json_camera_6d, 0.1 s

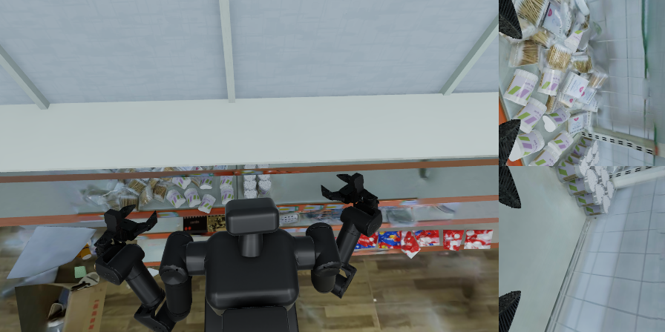R 362 63 1321, -49 -39 78, 83 -48 28, 95. L -424 169 1175, 29 -50 81, 95 24 -19, 92. Camera 1289, 0 -50 -87
{"right": {"position": [0.362, 0.063, 1.321], "rotation": [-0.263, -0.786, -0.559, 0.833, -0.478, 0.280], "gripper": 0.095}, "left": {"position": [-0.424, 0.169, 1.175], "rotation": [0.098, -0.831, -0.548, 0.952, 0.238, -0.191], "gripper": 0.092}}

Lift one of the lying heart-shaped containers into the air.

{"right": {"position": [0.302, 0.056, 1.317], "rotation": [-0.259, -0.728, -0.635, 0.754, -0.563, 0.338], "gripper": 0.095}, "left": {"position": [-0.405, 0.177, 1.190], "rotation": [-0.022, -0.825, -0.564, 0.968, 0.124, -0.219], "gripper": 0.088}}
